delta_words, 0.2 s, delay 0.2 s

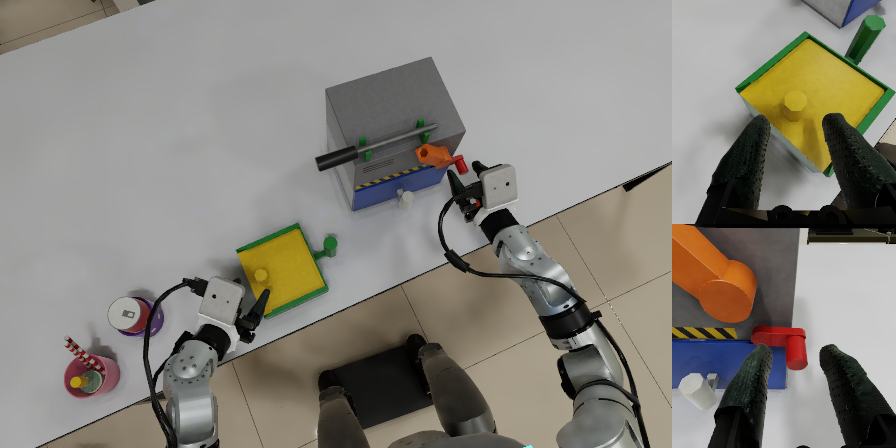R 208 743 317, -32 31 90, 94 0 34, 34. L -136 767 125, 28 63 72, 93 0 -36, 37. Camera 869, 0 96 29, 100 0 0

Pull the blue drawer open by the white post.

R left 3 up 2 near 34 ccw 8 open 1 L right 0 close 1
